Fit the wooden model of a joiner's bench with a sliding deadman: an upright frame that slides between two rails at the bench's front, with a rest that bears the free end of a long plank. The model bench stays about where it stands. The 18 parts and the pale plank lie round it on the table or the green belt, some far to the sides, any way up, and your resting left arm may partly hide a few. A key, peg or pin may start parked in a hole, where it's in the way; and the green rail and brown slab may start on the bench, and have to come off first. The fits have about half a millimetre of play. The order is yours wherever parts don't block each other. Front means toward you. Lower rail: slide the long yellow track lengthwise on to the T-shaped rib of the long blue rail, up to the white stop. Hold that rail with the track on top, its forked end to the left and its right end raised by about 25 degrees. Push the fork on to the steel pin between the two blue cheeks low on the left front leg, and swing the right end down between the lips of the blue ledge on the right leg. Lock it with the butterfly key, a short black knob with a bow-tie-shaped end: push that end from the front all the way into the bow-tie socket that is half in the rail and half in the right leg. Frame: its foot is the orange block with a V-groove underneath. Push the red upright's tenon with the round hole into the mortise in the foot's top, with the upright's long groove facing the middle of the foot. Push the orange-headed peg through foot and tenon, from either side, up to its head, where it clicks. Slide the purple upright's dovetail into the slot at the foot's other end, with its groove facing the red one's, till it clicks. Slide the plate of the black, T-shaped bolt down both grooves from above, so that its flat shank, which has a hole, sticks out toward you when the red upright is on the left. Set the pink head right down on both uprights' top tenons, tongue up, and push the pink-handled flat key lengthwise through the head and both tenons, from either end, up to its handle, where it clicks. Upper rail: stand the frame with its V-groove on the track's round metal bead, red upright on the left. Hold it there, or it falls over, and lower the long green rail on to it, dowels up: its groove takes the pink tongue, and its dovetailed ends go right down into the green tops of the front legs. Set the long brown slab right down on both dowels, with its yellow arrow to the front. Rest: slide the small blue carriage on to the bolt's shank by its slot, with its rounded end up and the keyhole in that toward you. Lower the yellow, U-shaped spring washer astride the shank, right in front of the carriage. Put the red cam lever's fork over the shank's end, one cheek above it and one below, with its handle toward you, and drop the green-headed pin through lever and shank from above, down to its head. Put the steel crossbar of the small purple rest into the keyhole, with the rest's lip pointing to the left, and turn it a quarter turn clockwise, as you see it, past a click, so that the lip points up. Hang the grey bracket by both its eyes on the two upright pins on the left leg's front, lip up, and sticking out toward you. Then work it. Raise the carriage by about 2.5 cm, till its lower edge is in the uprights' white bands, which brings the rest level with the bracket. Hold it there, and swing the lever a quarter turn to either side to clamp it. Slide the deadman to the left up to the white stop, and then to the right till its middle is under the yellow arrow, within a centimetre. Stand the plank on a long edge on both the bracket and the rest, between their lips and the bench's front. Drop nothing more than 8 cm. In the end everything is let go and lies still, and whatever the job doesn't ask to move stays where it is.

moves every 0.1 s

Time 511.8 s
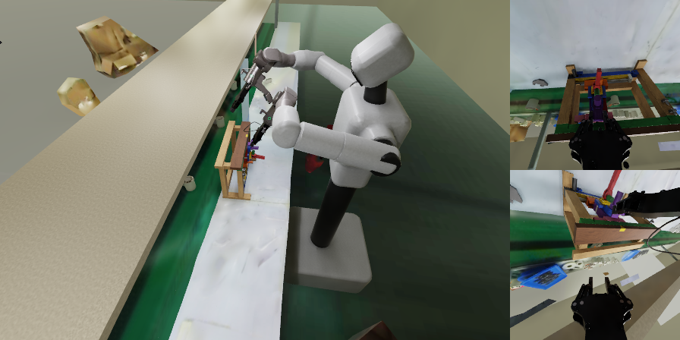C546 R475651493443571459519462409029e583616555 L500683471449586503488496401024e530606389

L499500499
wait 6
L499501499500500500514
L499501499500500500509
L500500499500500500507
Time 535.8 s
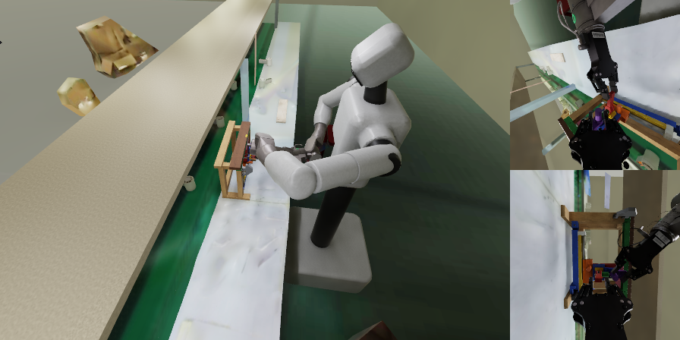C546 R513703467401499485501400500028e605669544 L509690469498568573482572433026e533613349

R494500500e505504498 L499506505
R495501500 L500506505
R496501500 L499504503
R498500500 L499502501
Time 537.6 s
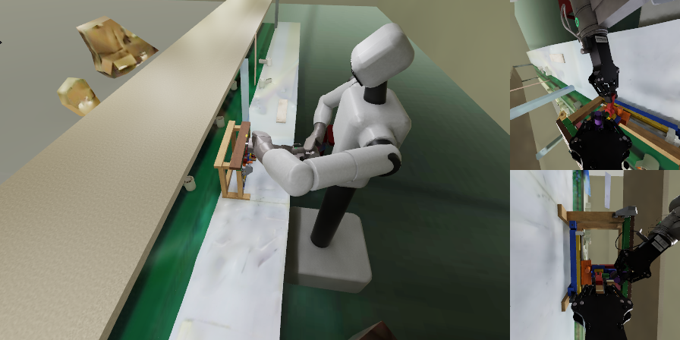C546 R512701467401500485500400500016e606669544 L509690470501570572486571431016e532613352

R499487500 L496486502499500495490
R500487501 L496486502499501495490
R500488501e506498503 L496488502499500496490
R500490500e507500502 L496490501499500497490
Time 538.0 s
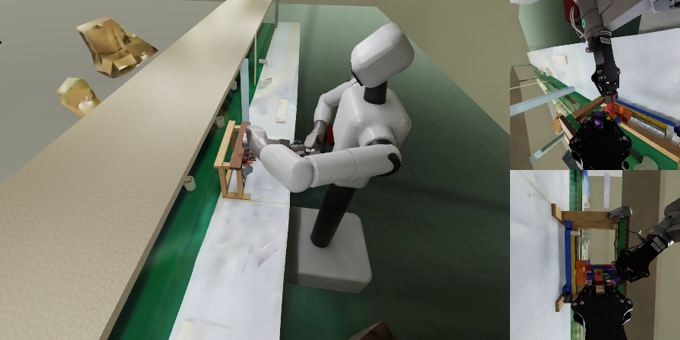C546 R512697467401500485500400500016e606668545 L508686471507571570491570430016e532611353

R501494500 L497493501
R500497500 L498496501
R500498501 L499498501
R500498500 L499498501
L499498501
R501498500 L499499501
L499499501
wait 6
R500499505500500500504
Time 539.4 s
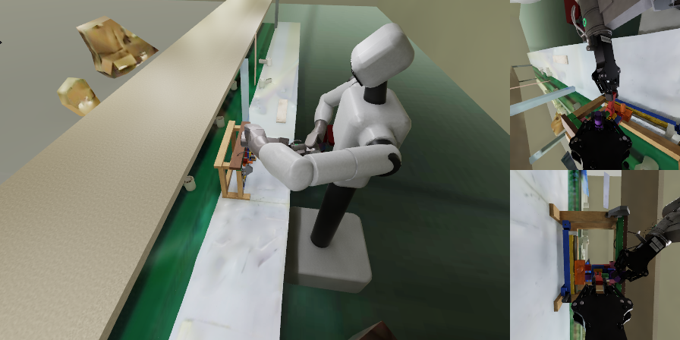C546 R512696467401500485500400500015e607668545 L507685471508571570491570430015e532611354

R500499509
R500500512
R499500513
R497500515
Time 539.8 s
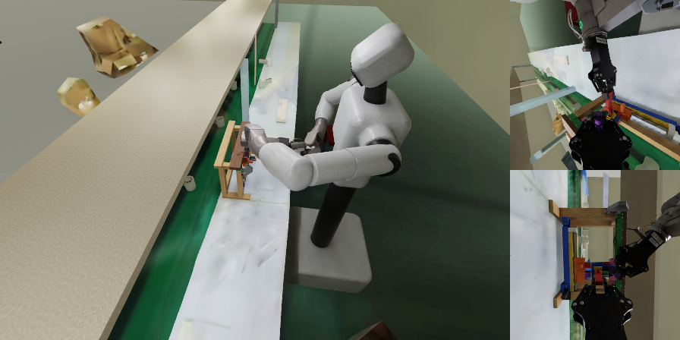C546 R512696471401500484500400501016e609665548 L508684471508571570491571430015e532611354

R495500515
R494500515501497500500
R493500515501494501500e508485512
R491500515502489501500e508479515
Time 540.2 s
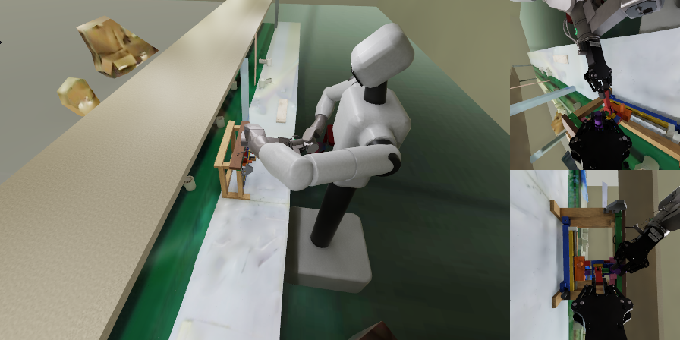C546 R511696474403499475500400501016e611660551 L507684471507571570491571430016e532611354

R491500515502485500500
R490500515502483500500
R489500514502483501500
R488500514502483501500
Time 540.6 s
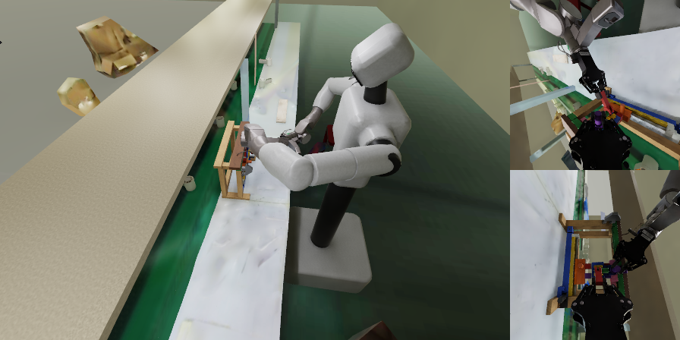C546 R510696476414499449500400501016e612651557 L507684471507571570491570430016e532611354

R487499513502484501500
R486499512502484501500 L502500501
R486499511502484501500 L502500501
R485499511501484501500 L502499501
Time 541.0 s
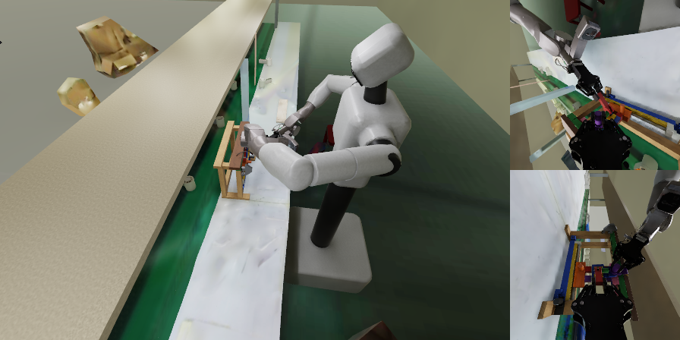C546 R508696478431500428500400500016e608648557 L507685471507571570491570429016e532611354

R484499509501483501500 L502499501
R484499508501484501500 L502500501
R484499506501486501500 L503500501
R486499504501491501500 L503499501
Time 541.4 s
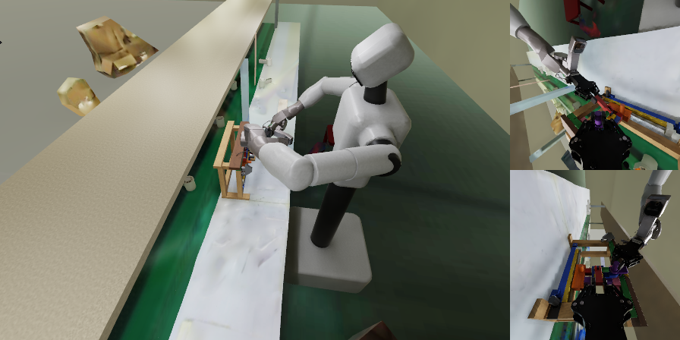C546 R505696480450500413500400500016e599650555 L506685471507571570491570429016e532611354

R487499503501493501500 L503499501
R490499501500492500500 L502499502
R489499501500492500500 L502499502
R491499501500495501500 L502499502
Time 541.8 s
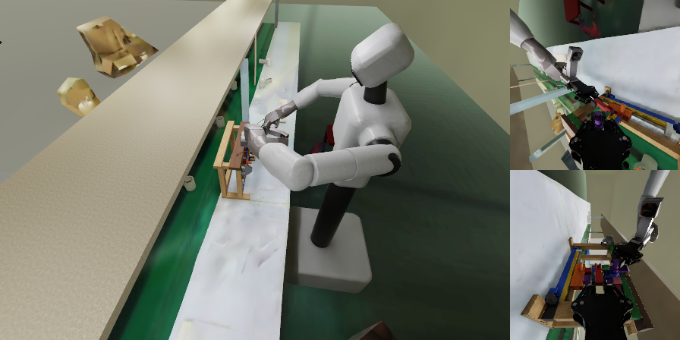C546 R502696480460500408500400500016e593652552 L506685471507571570492570429016e532611354

R493499500 L503499502
R496499500 L503499502
R497499499 L502500501
R497499499 L502500501
R498499500e502504499 L502499501
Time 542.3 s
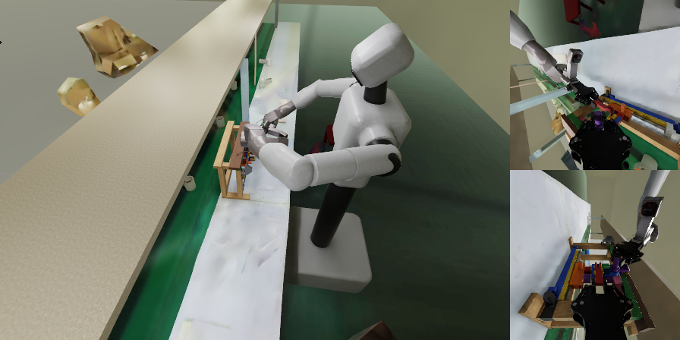C546 R501696480461500408501400499016e591652551 L507685471507571570492570429016e532611354

R498499500e502504499 L502499501
R498499500 L502500502
R498499499 L502500501
R498499499 L502499501
R498499500 L502499501
L502499501
L502500501
L502500501
L502499501
L502499501
L502500501
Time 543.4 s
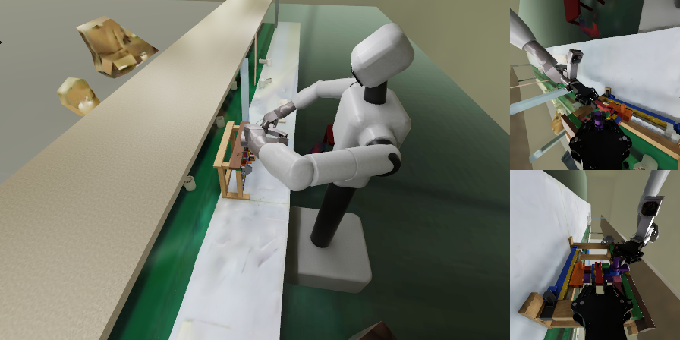C546 R501696480461500408501400499016e592653550 L507685471507571570491570429016e532611354

R499499499500501500514 L502500501501500500514
R499499499500500500511 L502500501501500500511
R502501499500499500507 L501500501500500500508
R502503500 L497500500
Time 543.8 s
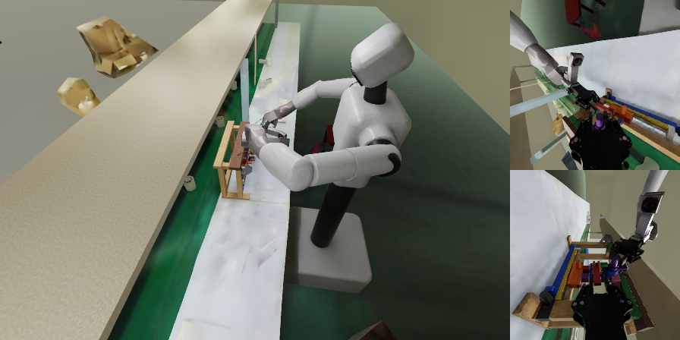C546 R500695480460499408502400500026e591653550 L508685471508571570491571430025e532611354

R502503500 L497500500
R503503500 L496500499
R503503500 L496500499
R503503500 L497500500
R503503500 L497500500
R503503500 L497500499
R502503500 L497500499
R501502500 L497500500
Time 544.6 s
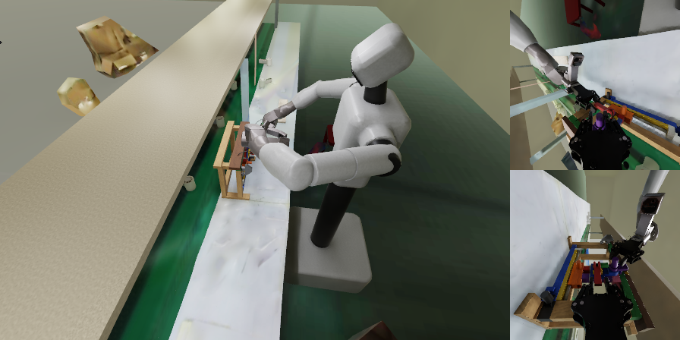C546 R500695480461500408501400500026e592653551 L508685471508571570491571430025e532610353

L497500500
L497500500
L498500500
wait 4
R504501509 L498494494
R507500517 L498488488
R509501524 L497482483
R511501525 L497480482
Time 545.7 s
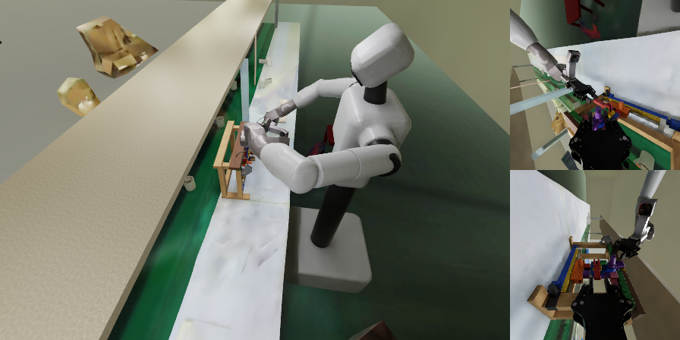C546 R504695486461499408501400500026e595651553 L507680466508571570491570429025e534608349

R516498511506502500500 L496480482502498499500
R519494498511504501500 L496481482503497498500
R522489488514503503500 L495480478505495498500
R522491486517504503500 L495476476506494497500
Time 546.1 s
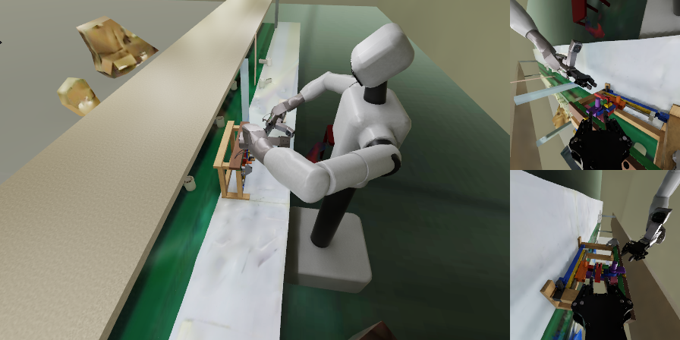C546 R511695486456516412502402481026e605643559 L506672458506567574497574433025e539607340

R518493484521505504500 L493470469507492496500
R514495483524505504500 L492465463508491495500
R509496482525505504500 L492468466508492496500e527507466
R505496482525505505500 L493473471507493497500e523509473
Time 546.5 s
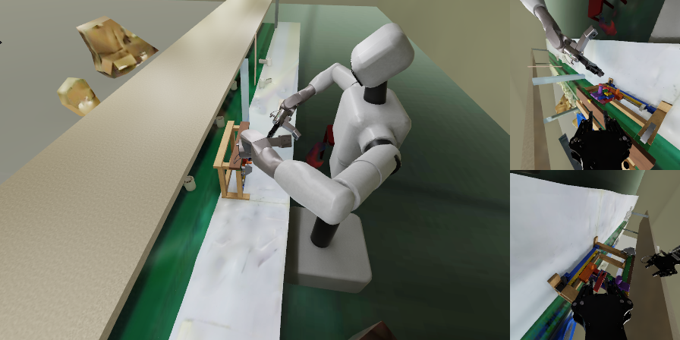C546 R515697480447544427503416446026e613634562 L503660445501559581509580441025e548607327

R503497481525505505500 L496481481505496497500
R501498481525505505500 L497488487503497498500
R499499480524505505500 L498494494
R499499477524505505500 L499498498
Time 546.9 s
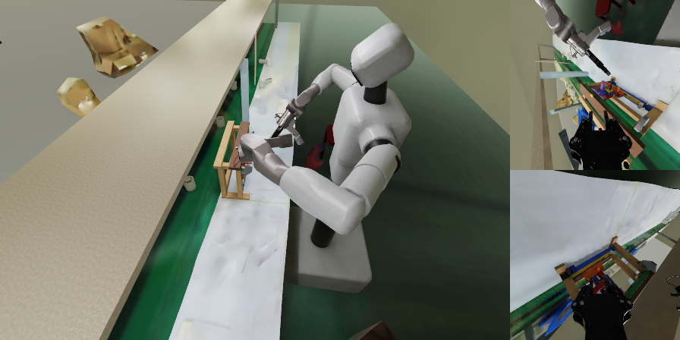C546 R515699477439563451501439421026e612635562 L502656441500556583513582445025e552609323

R498500477524504505500
R497502475523504504500e456540478
R491505477523504504500e449545468
R488508475523504504500
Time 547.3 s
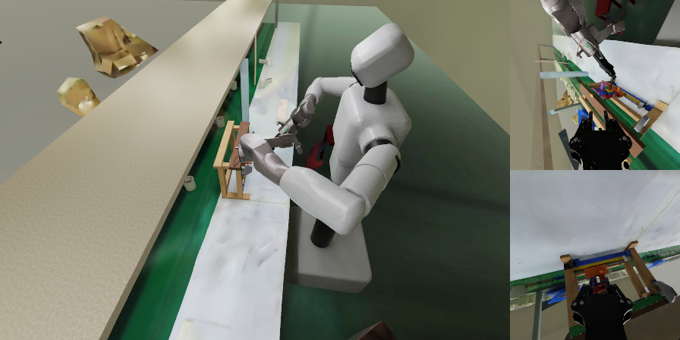C546 R512701471432572488494478403026e592649552 L502656441500556583513582445025e552609323

R482512480520504503500
R477514483516503502500
R480511491511502502500
R483504495508500503500e458464485
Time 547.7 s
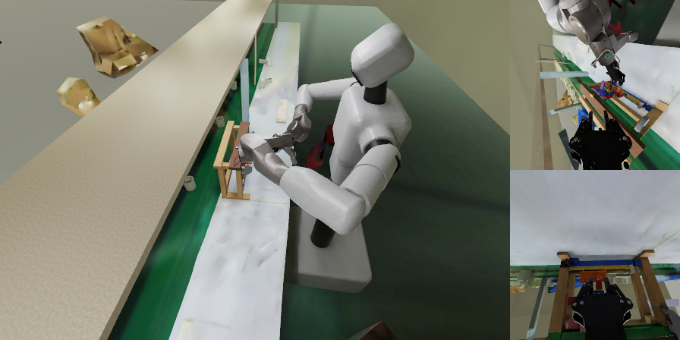C546 R505707466430571506490498401026e574652540 L502656441500556583513582445025e552609323

R489499499504500502500
R494496499
R499498499
hold
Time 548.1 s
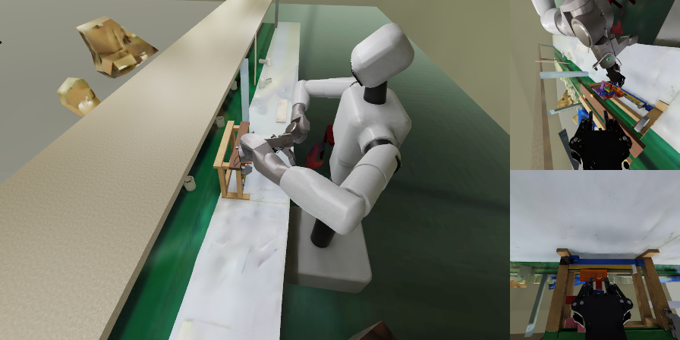C546 R503707466429570508490501401026e569647538 L502656441500556583513582445025e552609323

hold
R494504499
R490508499
R490509501
R495506500
